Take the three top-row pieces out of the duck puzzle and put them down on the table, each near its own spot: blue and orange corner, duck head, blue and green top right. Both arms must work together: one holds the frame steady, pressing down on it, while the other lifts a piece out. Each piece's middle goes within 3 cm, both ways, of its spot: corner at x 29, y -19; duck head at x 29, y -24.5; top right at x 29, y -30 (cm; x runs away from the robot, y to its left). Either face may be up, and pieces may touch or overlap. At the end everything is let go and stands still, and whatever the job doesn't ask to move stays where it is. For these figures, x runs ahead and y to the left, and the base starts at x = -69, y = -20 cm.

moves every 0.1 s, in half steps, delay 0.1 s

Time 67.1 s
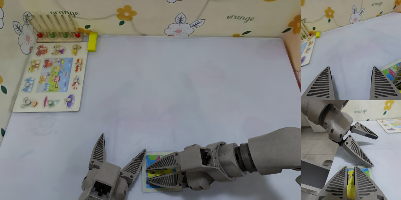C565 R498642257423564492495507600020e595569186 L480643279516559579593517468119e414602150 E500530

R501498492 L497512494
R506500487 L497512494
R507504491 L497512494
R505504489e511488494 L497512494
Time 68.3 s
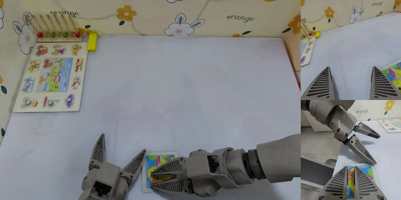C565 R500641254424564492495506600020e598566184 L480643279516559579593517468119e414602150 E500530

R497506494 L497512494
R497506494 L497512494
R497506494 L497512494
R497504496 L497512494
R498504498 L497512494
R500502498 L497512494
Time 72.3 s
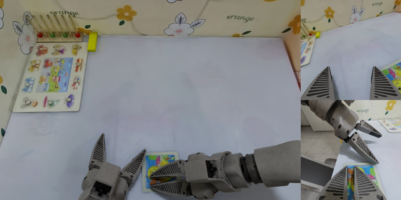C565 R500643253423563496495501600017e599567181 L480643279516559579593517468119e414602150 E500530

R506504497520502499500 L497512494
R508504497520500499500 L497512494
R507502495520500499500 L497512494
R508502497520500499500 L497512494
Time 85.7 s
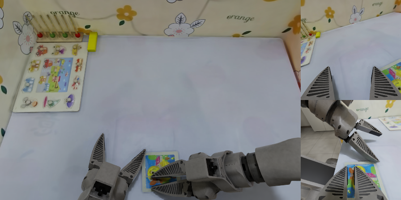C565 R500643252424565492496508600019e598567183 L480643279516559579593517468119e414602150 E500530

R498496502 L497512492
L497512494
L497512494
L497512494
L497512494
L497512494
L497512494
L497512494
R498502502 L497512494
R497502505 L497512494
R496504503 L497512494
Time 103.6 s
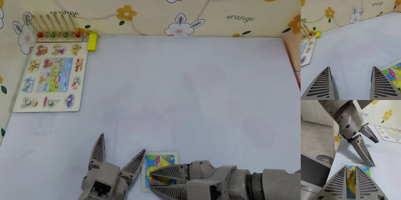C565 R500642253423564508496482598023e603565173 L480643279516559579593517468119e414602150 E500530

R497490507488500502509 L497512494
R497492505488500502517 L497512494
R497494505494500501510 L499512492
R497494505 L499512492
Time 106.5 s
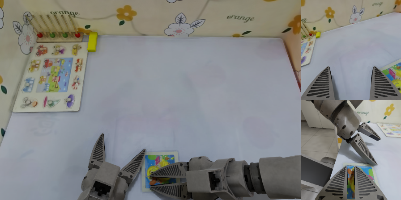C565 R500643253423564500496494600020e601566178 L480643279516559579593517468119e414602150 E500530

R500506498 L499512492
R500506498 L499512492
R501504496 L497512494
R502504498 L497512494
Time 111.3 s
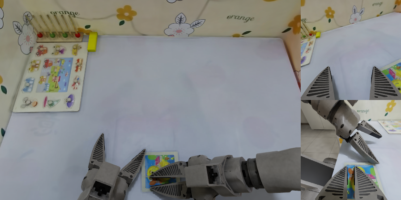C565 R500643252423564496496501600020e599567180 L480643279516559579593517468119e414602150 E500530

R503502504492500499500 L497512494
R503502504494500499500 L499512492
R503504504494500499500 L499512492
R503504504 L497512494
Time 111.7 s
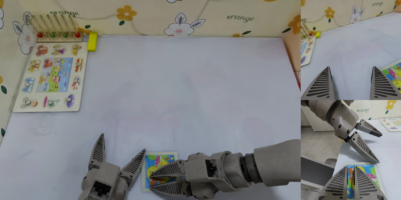C565 R500644253423564492495507600020e598567183 L480643279516559579593517468119e414602150 E500530

R503502504 L497512494
R503502504 L499512492
R503502504 L499512492
R503502504 L497512494
R503502504 L497512494
R503502504 L499512492
R503502504 L499512492
R503502504 L497512494
R503502504 L497512494
R503502504 L499512492
R503502504 L499512492
R503502504 L497512494
R502504502502502500500 L497512494
R502504502504502499500 L499512492
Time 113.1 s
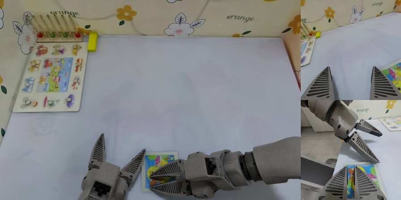C565 R500644253423564492495507600020e597568183 L480643279516559579593517468119e414602150 E500530

R504504501506500499500 L499512492
R504504499 L497512494
R504504499504500499495 L497512494
R504504501504500499495 L499512492
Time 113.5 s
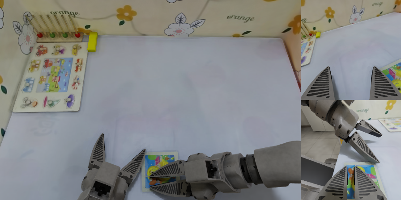C565 R500644252423564494496505600020e598567182 L480643279516559579593517468119e414602150 E500530

R504504501506500499495 L499512492
R504502499510500499500 L497512494
R504502499512500498500 L497512494
R504502499512500500506 L499512492
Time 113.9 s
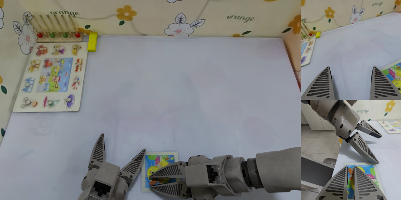C565 R500643252423564497496500600018e600567180 L480643279516559579593517468119e414602150 E500530

R504502499512500500500 L499512492
R504502499514498500500 L497512494
R504502499514498498500 L497512494
R504502499514500498500 L499512492
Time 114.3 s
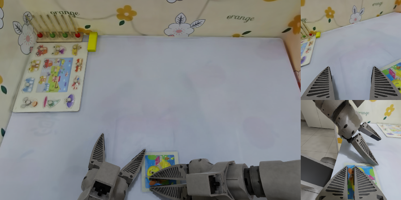C565 R500643252423563503496491599017e602566176 L480643279516559579593517468119e414602150 E500530

R506502499514500500500 L499512492
R506502499512500500500 L497512494
R506502499512500500500 L497512494
R506502499512500498500 L499512492
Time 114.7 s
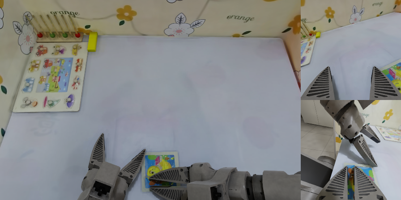C565 R499643252422562508496482598017e603565172 L480643279516559579593517468119e414602150 E500530

R506502499508500499500 L499512492
R506504501 L497512494
R504504501 L497512494
R504504501 L499512492
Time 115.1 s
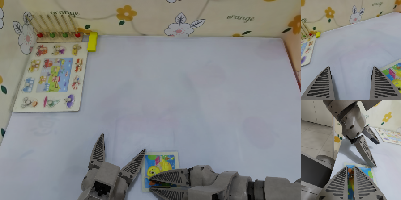C565 R500642252422562511496477597017e604564170 L480643279516559579593517468119e414602150 E500530

R504504501 L499512492
R504504501 L497512494
R504504501 L497512494
R504504501 L499512492
R504504501 L499512492
R504504501 L497512494
R504504501 L497512494
R504504501 L497512494
R504504501 L499512492
R505504503 L499512492
R505504507504500497500 L497512494
R506502511 L497512494
R506502513506500499500 L497512494
R507502517 L499512492
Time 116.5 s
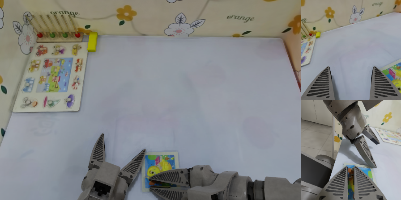C565 R499642252422562512496476597016e604564170 L480643279516559579593517468119e414602150 E500530

R507504519 L499512492
R509504521 L497512494
R509502521 L497512494
R508502517 L497512494
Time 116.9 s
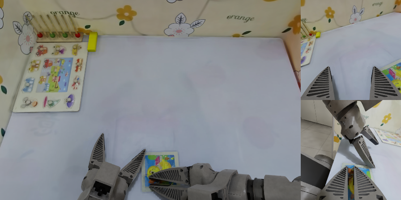C565 R499642253422561512496475597015e604565171 L480643279516559579593517468119e414602150 E500530

R508504513 L499512492
R510504513 L499512492
R510504513 L497512494
R510502513 L497512494
R510502511 L497512494
R510504511 L499512492
R508504511 L499512492
R508502511 L497512494
R510502511 L497512494
R510504511 L497512494
R508504511 L499512492
R508502511 L499512492
R507502509497500496514 L497512494
R505504507 L497512494
R503504506496502499500 L497512494
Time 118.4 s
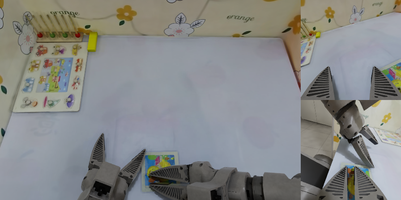C565 R499642254422562512495476597022e603565171 L480643279516559579593517468119e414602150 E500530

R502504502494502499494 L499512492
R504504501494500499494 L499512492
R505504503 L497512494
R503500508 L497512494
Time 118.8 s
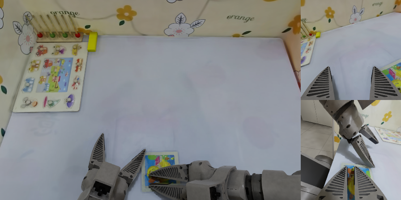C565 R499643254422562510496479598019e603565172 L480643279516559579593517468119e414602150 E500530

R501496508 L497512494
R501494508 L499512492
R501492508498500498500 L499512492
R501490508 L497512494
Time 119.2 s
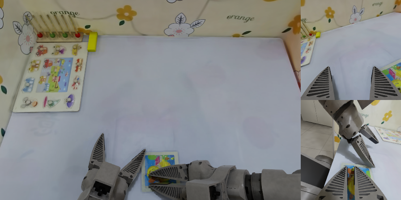C565 R499643254423563509495480598019e603565173 L480643279516559579593517468119e414602150 E500530

R499488508496500499500 L497512494
R499488504492502501500 L497512494
R499486504490500501500 L499512492
R501490506490500499511 L499512492
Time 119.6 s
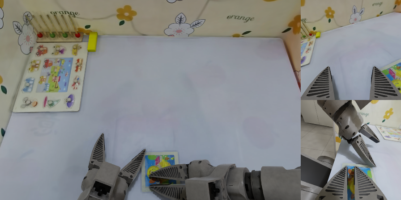C565 R499642253423564506495485599019e603565174 L480643279516559579593517468119e414602150 E500530

R501492510490500499511 L497512494
R499494510494500501507 L497512494
R499494510 L497512492
R499494508 L499512492
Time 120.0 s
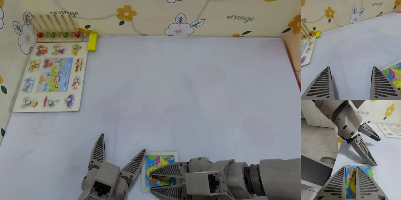C565 R500642253423564502495491599029e602566177 L480643279516559579593517468119e414602150 E500530

R499494506 L499512494
R497492507 L497512494
R497492507 L497512494
R497492507 L497512492
R499494506 L499512492
R499494504 L499512494
R499496504 L497512494
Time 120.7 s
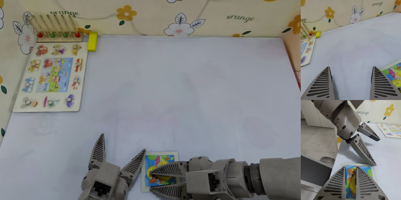C565 R500642253423564502495491600029e601566177 L480643279516559579593517468119e414602150 E500530

R498498502 L497512494
L497512492
L499512492
L499512494
L497512494
R500504500 L497512494
R500508498 L499512492
R500510498 L499512492
R500512498 L497512494
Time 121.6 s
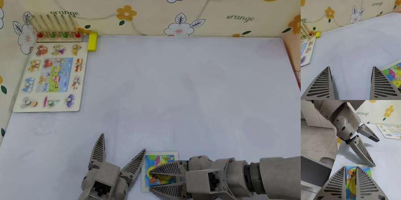C565 R499642254423564502495491599029e601566177 L480643279516559579593517468119e414602150 E500530

R502514500 L497512494
R504516499 L497512494
R504514497 L499512492
R501512496 L499512492
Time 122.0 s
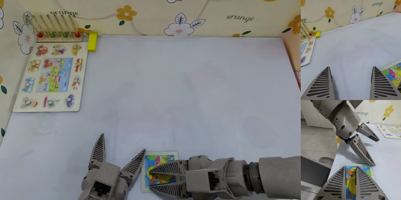C565 R499642254423563503495491599029e601566177 L480643279516559579593517468119e414602150 E500530

R501510496498500498495 L497512494
R501510496498500498495 L497512494
R503510493498500498490 L497512492
R503508495500502498493 L499512492
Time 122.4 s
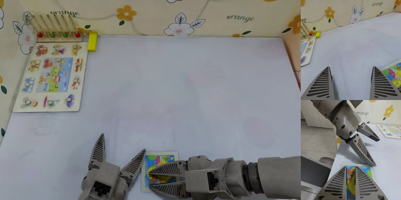C565 R499643254423563502495491599021e601566177 L480643279516559579593517468119e414602150 E500530

R504508497 L499512494
R504506497 L497512494
R502506498 L497512494
R502504498 L499512492
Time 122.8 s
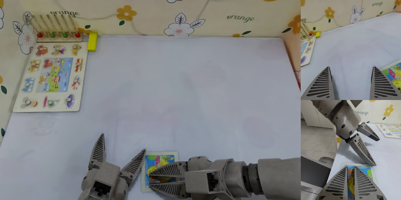C565 R499643254423564503496491599018e601566177 L480643279516559579593517468119e414602150 E500530

R502502498 L499512492
R500498498 L497512494
R500496498 L497512494
R500492500 L497512494
R500488502 L499512492
R501484504 L499512492
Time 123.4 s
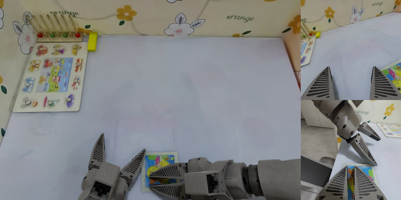C565 R499643253424564502496491600018e601566177 L480643279516559579593517468119e414602150 E500530

R499478504 L497512494
R497470507 L497512494
R497474507 L497512492
R497484507 L499512492
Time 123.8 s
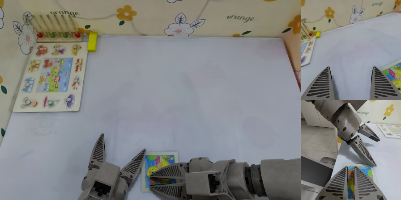C565 R500641253424565502496492600018e602565177 L480643279516559579593517468119e414602150 E500530

R497488505 L499512494
R497488505 L497512494
R497490505 L497512494
R495490505 L499512492
R496492503 L499512492
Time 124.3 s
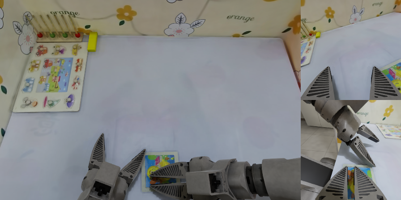C565 R500640253424565503496491600018e602564177 L480643279516559579593517468119e414602150 E500530

R498494502 L497512494
L497512494
L497512494
L499512492
L499512492
L497512494
R500508502502500502513 L497512494
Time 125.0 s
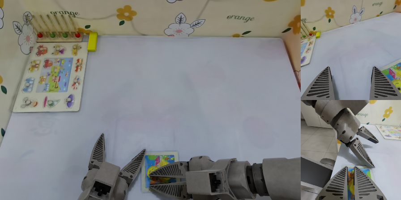C565 R499639253423564503496491600018e602564177 L480643279516559579593517468119e414602150 E500530

R502516502504500501513 L497512492
R502518502504500499508 L499512492
R502518500 L499512494
R500518500 L497512494
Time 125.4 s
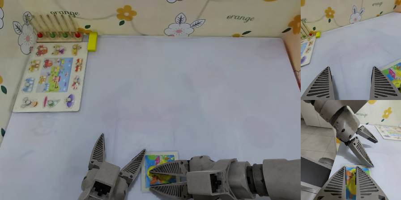C565 R500640254423564504496489599029e602565176 L480643279516559579593517468119e414602150 E500530

R500516498 L497512494
R500514500 L499512492
R500514502 L499512492
R498512502 L497512494
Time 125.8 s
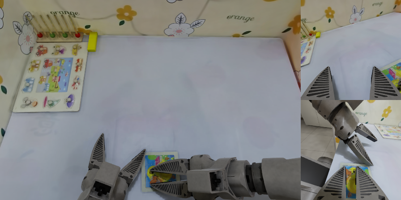C565 R500641256423564505497489599029e602566177 L480643279516559579593517468119e414602150 E500530

R498510502 L497512494
R500508502 L497512494
R500506502 L499512492
R498502502 L499512492
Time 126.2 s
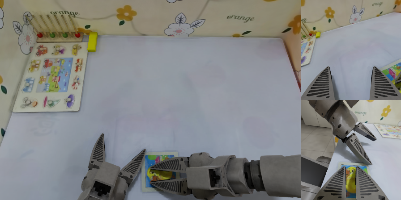C565 R500642257423564505497489599029e601566178 L480643279516559579593517468119e414602150 E500530

R496498499 L497512494
R498496498 L497512494
R497496496 L497512494
R499498492 L499512492
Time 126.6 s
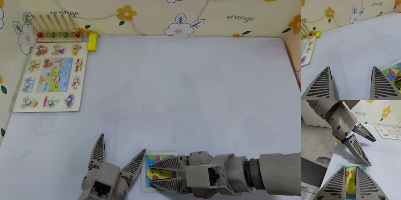C565 R500641257423564505496489599029e601566178 L480643279516559579593517468119e414602150 E500530

R500500488496498501500 L499512492
R500504488 L497512494
R501508490496500499500 L497512494
R499508490 L497512494
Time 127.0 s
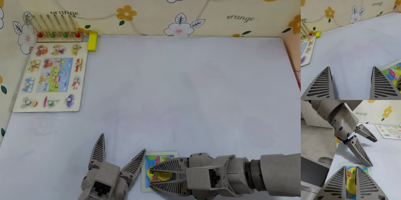C565 R500641256423564503496490599029e601566178 L480643279516559579593517468119e414602150 E500530

R499506492 L499512492
R499504494 L499512492
R499504494 L497512494
R499504494 L497512494
R499504496 L499512492
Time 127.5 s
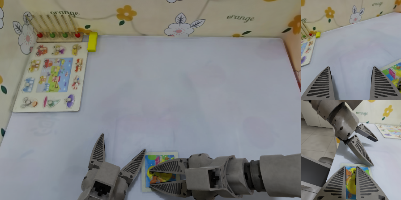C565 R500641255423564503496491599029e601566178 L480643279516559579593517468119e414602150 E500530

R500504498 L499512492
L497512494
L497512494
L497512494
L499512492
L499512492
L497512494
L497512494
R500504500 L497512494
R500506500 L499512492
R502508500502500502500 L499512492
R502508500 L497512494
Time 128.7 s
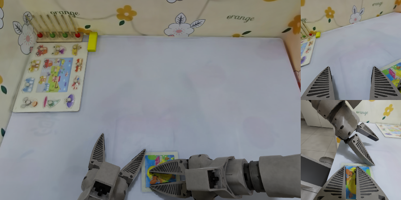C565 R500642255423564502496491600029e601566178 L480643279516559579593517468119e414602150 E500530

R503508504 L497512494
R503506508 L497512494
R503504508 L499512492
R503504510 L499512492
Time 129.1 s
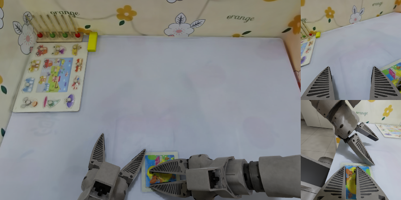C565 R500643255423563503496491599030e601567178 L480643279516559579593517468119e414602150 E500530

R504504512 L497512494
R506504513 L497512494
R506504511 L497512494
R505504509 L499512492
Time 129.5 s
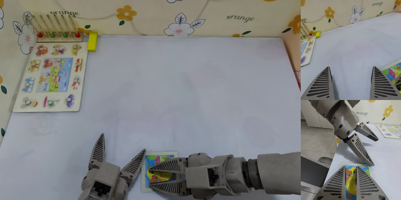C565 R499643256422563502495491599031e600567179 L480643279516559579593517468119e414602150 E500530

R507504509 L499512492
R507504509 L497512494
R507504509 L497512494
R507504509 L497512494
R507504509 L499512492
R507504509 L499512492
R507504509 L497512494
R507504507 L497512494
R507504507 L497512494
R507504509 L499512492
R507504507 L499512492
R506504501502502498494 L497512494
R503504495502502498494 L497512494
R503504495 L497512494
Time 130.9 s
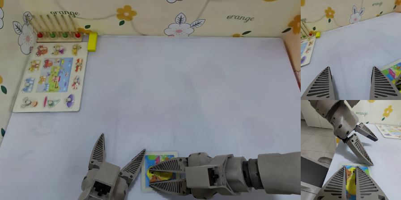C565 R500643256423563503496490599025e600567179 L480643279516559579593517468119e414602150 E500530

R503504492498500498494 L499512492
R503504490498500498494 L499512492
R503504492 L497512494
R503504493498500498500 L497512494
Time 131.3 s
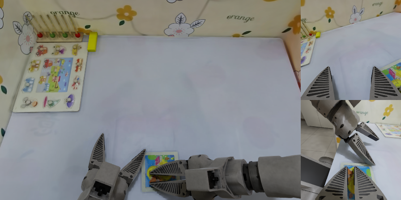C565 R500643255423564502496491600018e601566178 L480643279516559579593517468119e414602150 E500530

R503504492496500499500 L497512494
R503502492494500499500 L497512492
R503504490494500499500 L499512492
R501504492494500499500 L499512494
